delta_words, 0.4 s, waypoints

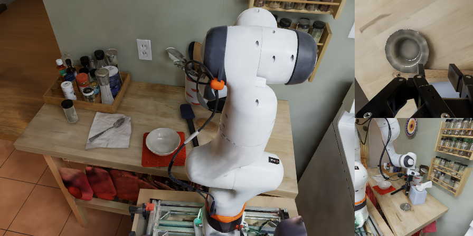R 248 862 788, 22 95 -21, -73 30 61, 39. Camera 964, 0 71 70, 100 0 0

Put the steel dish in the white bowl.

R right 24 down 79 near 22 tipaway 1 tipright 1 close 1
